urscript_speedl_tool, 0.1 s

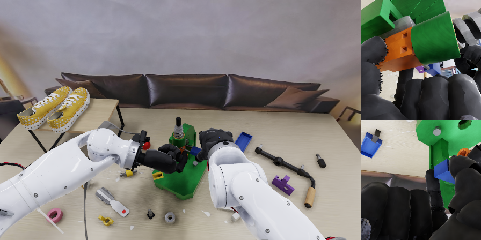R 63 493 370, -44 87 23, -48 -2 -88, 21, tips -40 -132 194, -20 -155 193, -42 -128 96, -29 -131 86, -8 -124 83. L -10 521 401, 42 51 75, 89 -5 -46, 29, tips -16 133 201, -10 165 185, -28 134 93, -16 135 89, 2 128 78. Camera 686, -1 69 73, 100 1 0

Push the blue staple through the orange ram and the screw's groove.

speedl(in_tool([-0.011, 0.004, 0.006, 0.00, 0.00, 0.00]), a=5) # right
rq_move(255) # right
set_thumb([0.000, 0.000, 0.000]) # right
set_index([0.000, 0.000, 0.000]) # right
set_middle([0.000, 0.000, 0.000]) # right
set_ring([0.000, 0.000, 0.000]) # right
set_little([0.000, 0.000, 0.000]) # right
speedl(in_tool([0.000, 0.000, 0.000, 0.00, 0.00, 0.00]), a=5) # left
rq_move(254) # left
set_thumb([0.000, 0.000, 0.000]) # left
set_index([0.000, 0.000, 0.000]) # left
set_middle([0.000, 0.000, 0.000]) # left
set_ring([0.000, 0.000, 0.000]) # left
set_little([0.000, 0.000, 0.000]) # left
